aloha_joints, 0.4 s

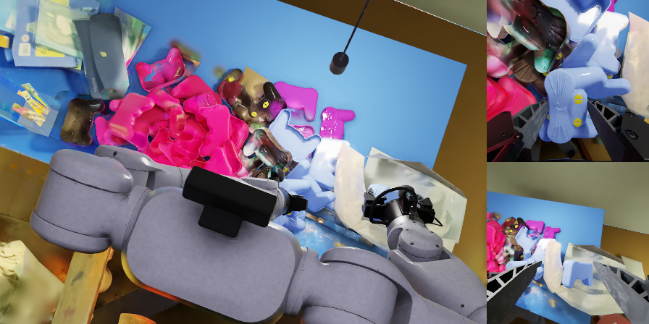R joints -108 -12 41 -111 67 -2 -20, 252 -284 240, 55 18 -81, 27 -96 -4, 82. L joints 78 -81 -6 -64 -99 -4 43, 171 -83 62, 19 -22 -96, 21 -94 25, 57. Camera -10 -45 1699, 15 5 -99, 35 -94 0
[1.365, -1.422, -0.104, -1.114, -1.722, -0.072, 0.748, 0.69, -1.876, -0.206, 0.713, -1.936, 1.168, -0.039, -0.344, 0.99]

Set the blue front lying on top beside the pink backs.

[1.359, -1.359, -0.109, -1.272, -1.723, -0.077, 0.841, 0.20, -1.876, -0.206, 0.713, -1.936, 1.168, -0.039, -0.344, 0.99]
